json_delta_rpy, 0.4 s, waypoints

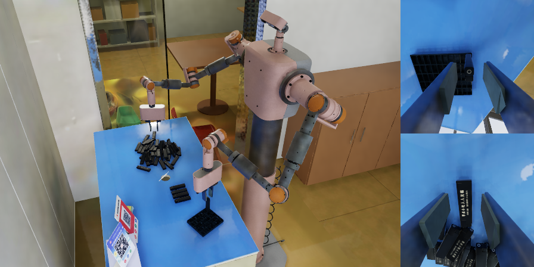R 530 -411 42, 0 0 -100, -95 30 0, 34. L 442 273 89, 0 0 -100, -93 -38 0, 30. Camera 825 1243 1141, -28 -78 -56, -94 34 0

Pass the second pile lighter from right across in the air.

{"right": {"position": {"x": -0.1, "y": -0.2, "z": 0.0}, "grip": 0.43}, "left": {"position": {"x": 1.1, "y": 1.4, "z": 26.8}, "rotation": {"roll": -4.2, "pitch": 7.2, "yaw": 8.8}}}
